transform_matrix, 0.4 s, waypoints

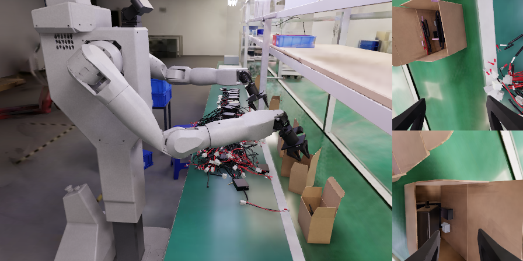R 826 -12 142, 60 2 -80, 71 -48 52, 39. L 693 434 234, 50 -12 -86, -84 18 -51, 64. Base. Head 0 54. Camera 466 -1195 685, -9 94 -34, 100 9 0
right matrix: 0.372 0.709 0.599 0.826 0.878 -0.478 0.020 -0.012 0.300 0.519 -0.800 0.142; gripper: 0.039
left matrix: -0.219 -0.838 0.501 0.693 -0.976 0.184 -0.120 0.434 0.008 -0.515 -0.857 0.234; gripper: 0.064
base: 0.000 0.000 0.000
head: 0.000 0.938

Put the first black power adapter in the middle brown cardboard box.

right matrix: 0.379 0.709 0.595 0.817 0.874 -0.485 0.021 -0.005 0.303 0.512 -0.804 0.159; gripper: 0.040
left matrix: -0.220 -0.838 0.500 0.693 -0.975 0.185 -0.120 0.434 0.008 -0.514 -0.858 0.234; gripper: 0.066
base: 0.000 0.000 0.001
